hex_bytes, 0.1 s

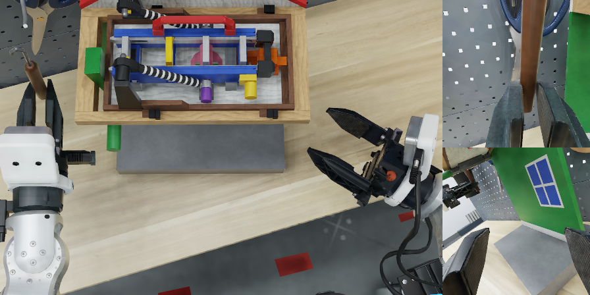R 121 663 196, -86 -12 49, 41 42 81, 66. L -190 592 224, -6 1 100, 99 15 6, 12. Camera 791, 0 96 26, 100 0 0

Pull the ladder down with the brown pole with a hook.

8008008008008008002EE805800804800800800FFF
